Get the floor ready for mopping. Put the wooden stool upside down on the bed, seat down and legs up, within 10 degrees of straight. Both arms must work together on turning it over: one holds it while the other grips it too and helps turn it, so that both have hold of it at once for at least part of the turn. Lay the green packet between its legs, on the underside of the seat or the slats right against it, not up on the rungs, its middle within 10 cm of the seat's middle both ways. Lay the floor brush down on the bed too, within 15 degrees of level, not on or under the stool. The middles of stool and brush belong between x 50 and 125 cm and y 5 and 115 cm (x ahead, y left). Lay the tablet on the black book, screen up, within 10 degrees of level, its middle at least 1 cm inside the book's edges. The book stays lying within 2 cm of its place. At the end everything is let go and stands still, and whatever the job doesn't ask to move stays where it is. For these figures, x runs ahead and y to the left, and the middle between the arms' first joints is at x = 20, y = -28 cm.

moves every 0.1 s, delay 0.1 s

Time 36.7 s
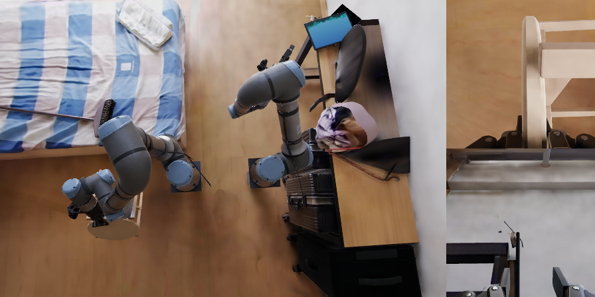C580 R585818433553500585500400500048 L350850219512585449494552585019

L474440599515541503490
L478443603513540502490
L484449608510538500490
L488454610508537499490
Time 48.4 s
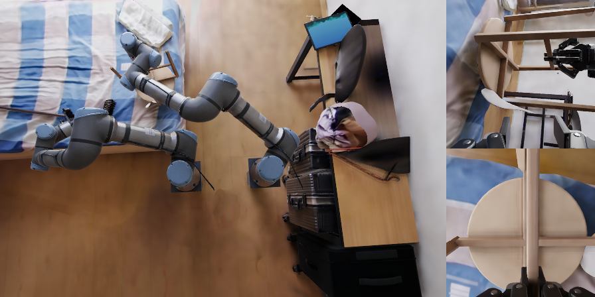C580 R390867425500600500526500403012 L331857359577528558522404518048

R499516500 L469470430492490510500
R499508500 L475476444494492508500
R500504500 L484485463496495505500
R500503500 L490491477498497503500
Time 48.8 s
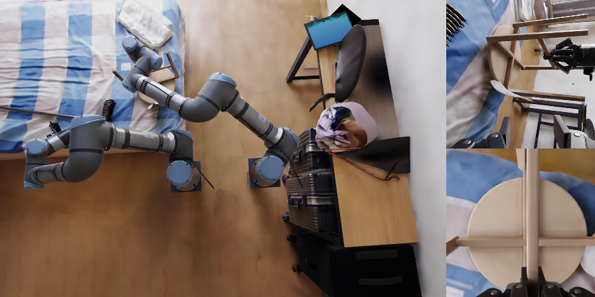C580 R390871425500600500527500404012 L324850344569537562528407525048

R500502500 L495496487
L498499493
L500500496
L500501498
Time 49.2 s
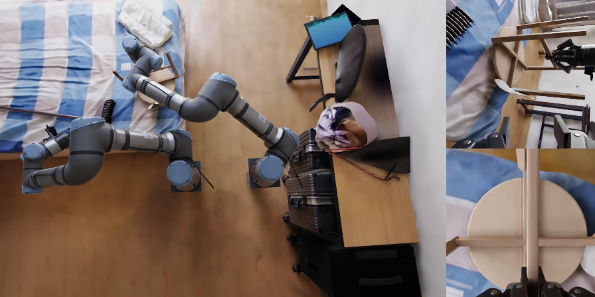C580 R390871425500600500528500404012 L322848340567540562529408527048

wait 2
R499501500
R499502500
R499502500
R499503500
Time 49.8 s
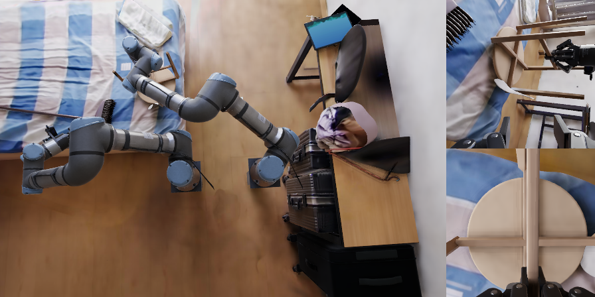C580 R390872425500600500528500404012 L322848340567540562529408527048

R499502500
R499503500
R500503500
R500504499
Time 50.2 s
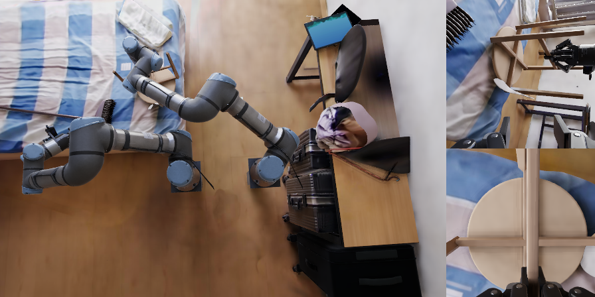C580 R390873425500600500528500404012 L322848340567540562529408527048

R500504499
R500504499
R500504499
R500504500
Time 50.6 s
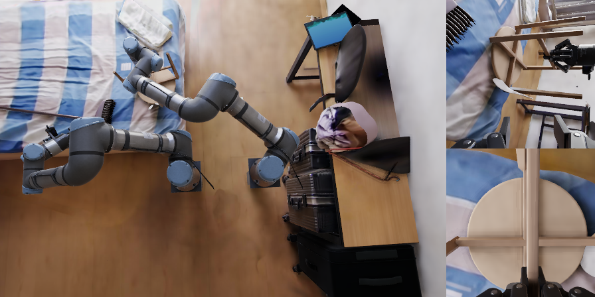C580 R390873425500600500528500404012 L323848340567540562529408527048

R500504500
R500505500
R501505500
R501505499
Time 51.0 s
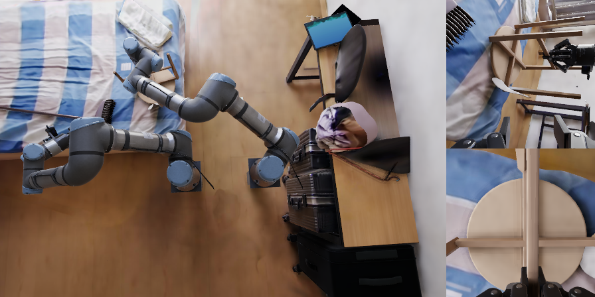C580 R390874425500600500528500404012 L323848340567540562529408527048

R500500500
hold
hold
hold
R500500500500500500532
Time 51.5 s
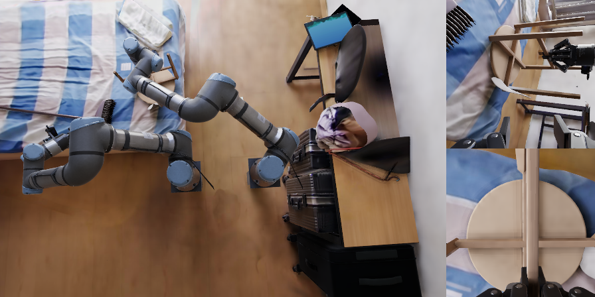C580 R390874425500600500528500404012 L323848340567540562529408527048

R500500500500500500532
R500500500500500500532
R500500500500500500532
R500500500500500500522
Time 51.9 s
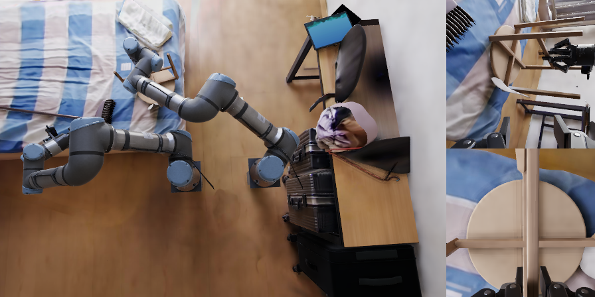C580 R389874425500600500528500404029 L323848340567540562529408527048

R500500500500500500506
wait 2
R501487500
R501473500
R504448498
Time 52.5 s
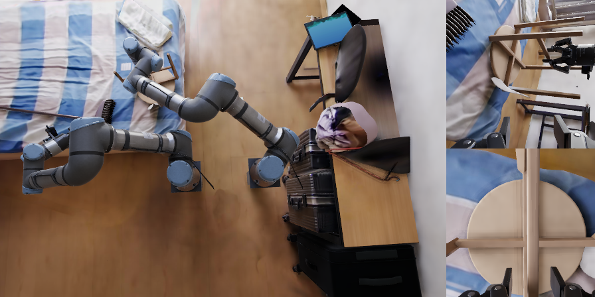C580 R390873425500600500528500404043 L323848340567540562529408527048

R506425496
R529427484
R551436472
R574457460
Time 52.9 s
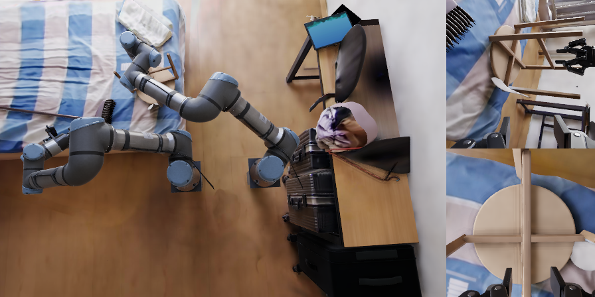C580 R392859424500600500528500404043 L323848340567540562529408527048

R590476451
R600490447
R606499445500501501500
R610510450501504502500
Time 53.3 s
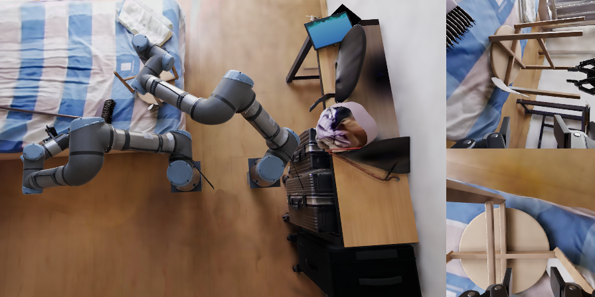C580 R411852414500600500528500404043 L323848340567540562529408527048

R612518455501507504500
R612530466502512506507
R611539476502517508507
R608550489502521510512
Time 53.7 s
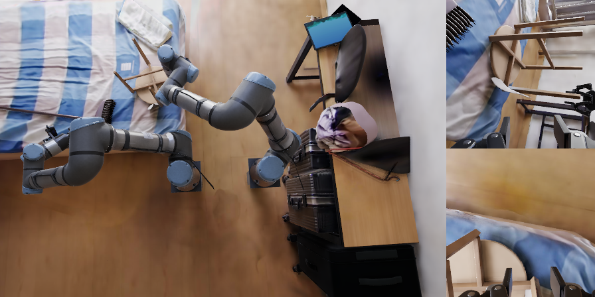C580 R440857403496600501521502402043 L323848340567540562529408527048

R604558499503525512512
R601564507503527513512
R598568513503529514511
R596570516503530515513
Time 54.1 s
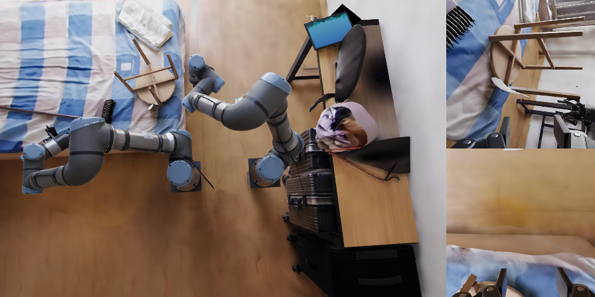C580 R465871403487599505500506400056 L323848340567540562529408527048

R596573518503531515511
R595573518504531515513
R595574519504531515511
R594575518504531515512
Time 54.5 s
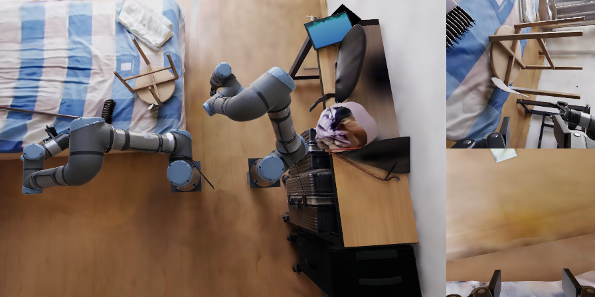C580 R487888408477596513474507404067 L323848340567540562529408527048

R593576518503532514511
R588581517503533514513
R584585516503534513512
R575593514503535512510
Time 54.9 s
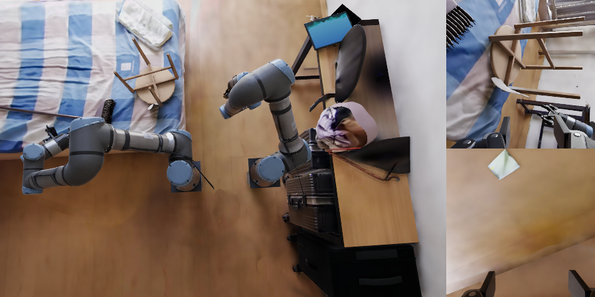C580 R509907414470593523449505414078 L323848340567540562529408527048

R568598513503535510510
R556605511503536508505
R547610509503537507500
R535615506503537505500
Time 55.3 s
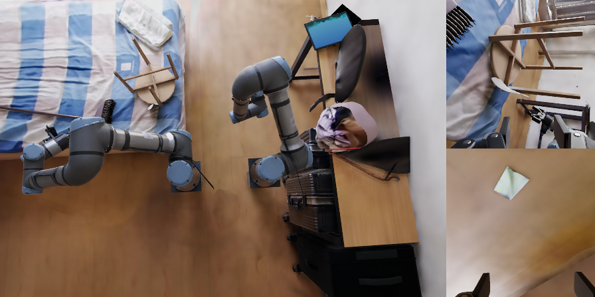C580 R524931417471590534426501433087 L323848340567540562529408527048

R526617503502537504500
R517619501502536502500
R511620499501536501500
R507614499501534501500
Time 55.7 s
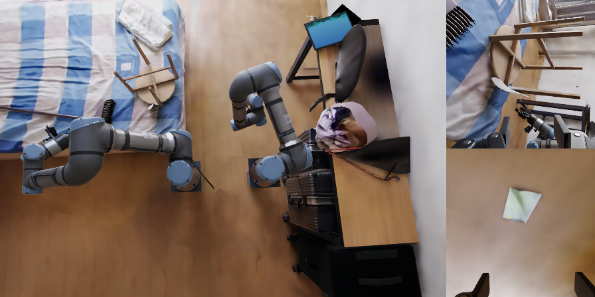C580 R530959419481589542409500459087 L323848340567540562529408527048

R504607498500532500500
R503587498500526500500
R502570498500520500500
R502547498500513500500
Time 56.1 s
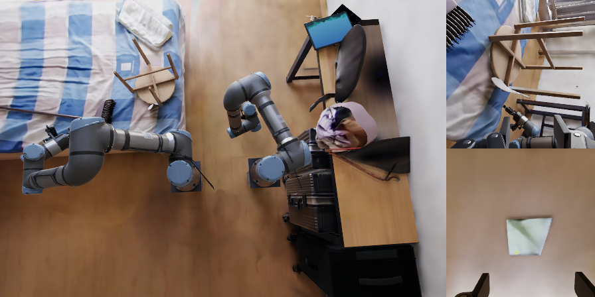C580 R531983419492588546402500482087 L323848340567540562529408527048

R501529498500508500500
R501515499500504500500
R501507499
R501503499
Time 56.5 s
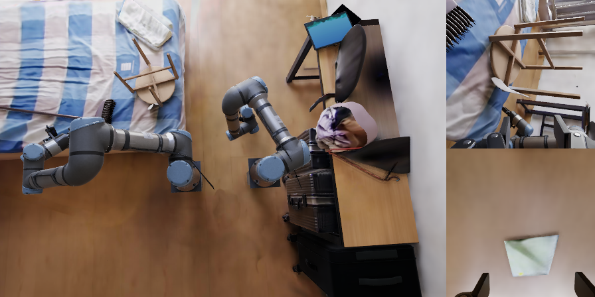C580 R531990418495588546401500489087 L323848340567540562529408527048

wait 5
R498507505500497500500
R497514511500494500500
R496524515500492500500
R496532518500490500500
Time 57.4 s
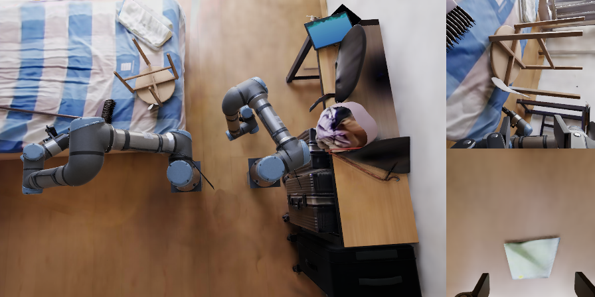C580 R531992419494588546401500487087 L323848340567540562529408527048

R497533515500492500500
R498530511500494500500
R499522506500496500500
R500514503
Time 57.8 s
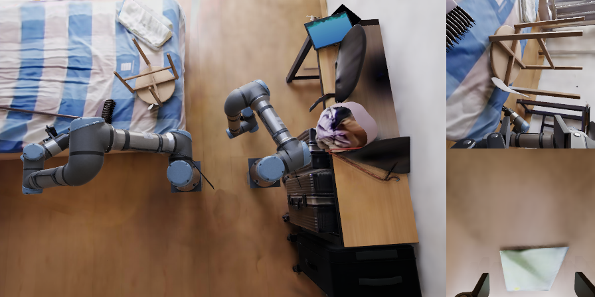C580 R530999423491588546402500480087 L323848340567540562529408527048

R500508502
R500504501
hold
hold
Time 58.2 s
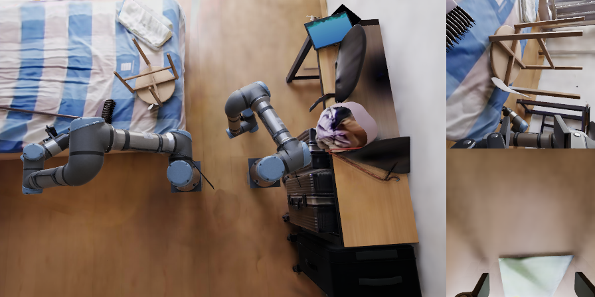C580 R530999423490588546402500479087 L323848340567540562529408527048

hold
R500501500
R500502500
R500502500
R500503500
R500503500
R500503500
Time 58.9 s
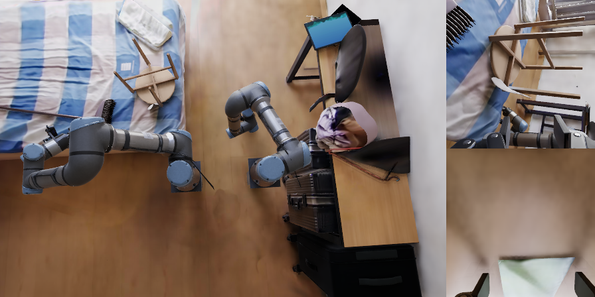C580 R530999423490588546402500479087 L323848340567540562529408527048

R500503500
R500504500
R500503500
R500503500
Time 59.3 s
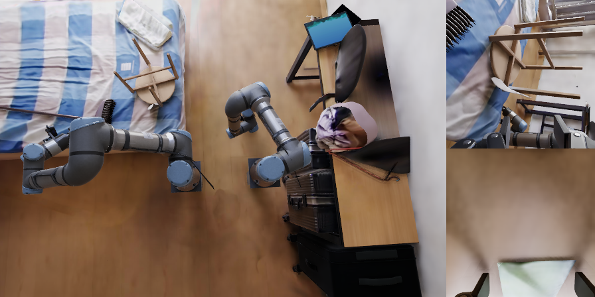C580 R530999423490588546402500479087 L323848340567540562529408527048

R500503500
R500503500
R500504500
R500500500
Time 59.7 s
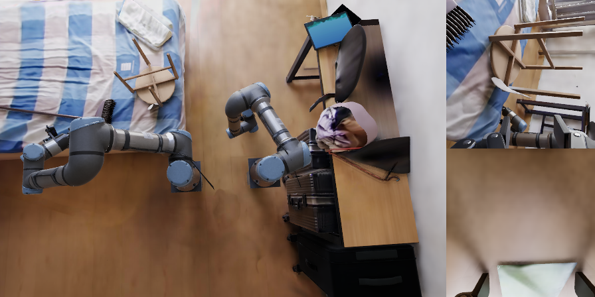C580 R530999423490588546402500479087 L323848340567540562529408527048

R500500500
R500499499
R500498499
R500497499
R500496499
R500496500
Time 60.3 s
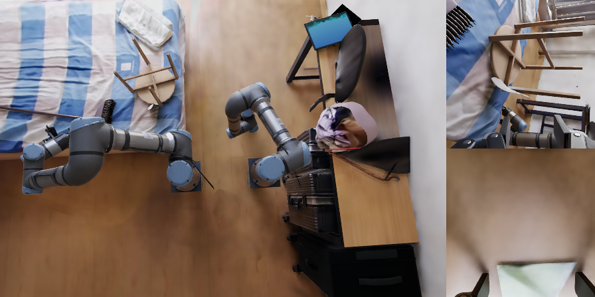C580 R530999423490588546402500479087 L323848340567540562529408527048

R499496501
R499495501
R499494501
R499494501501500500493
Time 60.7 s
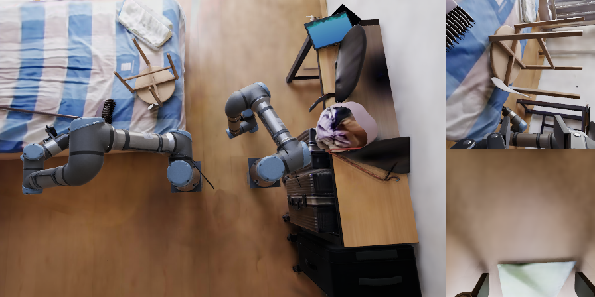C580 R530999423490589545402500479087 L323848340567540562529408527048

R500495501501500500493
R500497501500500500485
R500498501500500500485
R500498501500500500480
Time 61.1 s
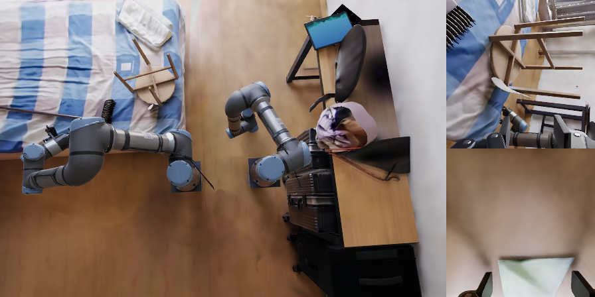C580 R530999423490588546402500479081 L323848340567540562529408527048

R500499501500500500481
R500499501500500500460
R500499501500500500460
R500500500500500500460
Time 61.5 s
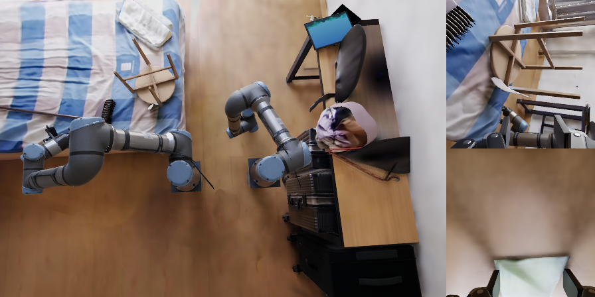C580 R530999423490588546402500479068 L323848340567540562529408527048

R500499500500500500460
R500500500500500500460
hold
R502486500
R505472501
R508447501
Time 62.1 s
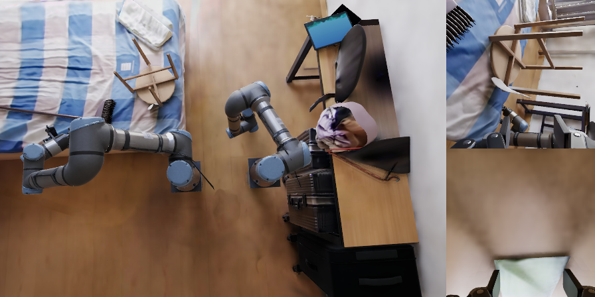C580 R530999423490588546402500479068 L323848340567540562529408527048

R511426501500499500490
R511408501500496500490
R510395500500493500490
R506387500500488500490
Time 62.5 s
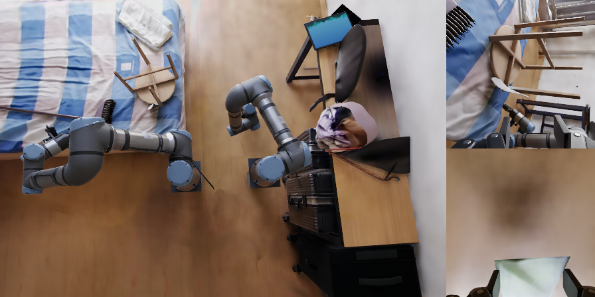C580 R532986424490589545403500478068 L323848340567540562529408527048

R502382499501484500490
R497380498501480500490
R493380497501478501490
R484382495500476500490
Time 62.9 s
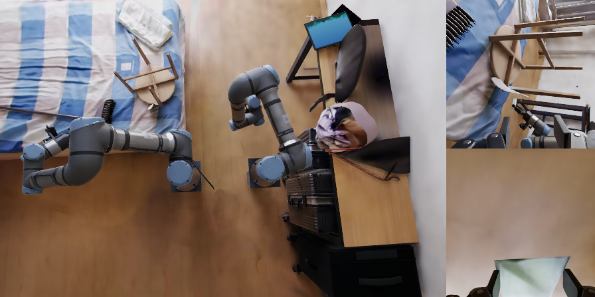C580 R533958424484588544406500466068 L323848340567540562529408527048

R476383493500475500490
R460390489500476500490
R447396486500476500490
R430409481500478500490
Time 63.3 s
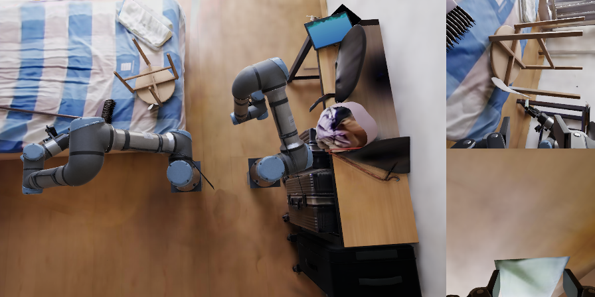C580 R525927423475588539416500446068 L323848340567540562529408527048

R418419478500479500490
R407432475500481500490
R400442473500483500490
R395449472500484500490
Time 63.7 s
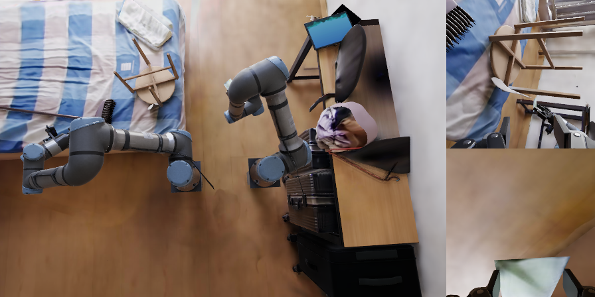C580 R508910418469588535425500434068 L323848340567540562529408527048

R393453472500485500490
R391456471500486500490
R391456471500486500490
R390456472500486501490
